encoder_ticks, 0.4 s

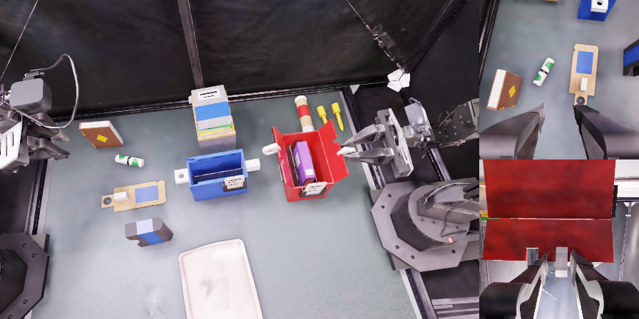R joints -110 -3 71 69 88 -160, 155 -313 136, 4 99 -17, -100 4 -1, 22. L joints 58 -26 36 -19 62 52, 213 269 201, 7 -42 -91, -99 -16 0, 27. Camera -122 -38 732, 43 -6 -90, -14 -99 0
794,2019,2857,2833,3045,223,22,2711,1751,2456,1833,2749,2645,27

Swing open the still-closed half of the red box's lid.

779,1944,2851,2820,3071,311,22,2711,1751,2456,1833,2749,2645,27
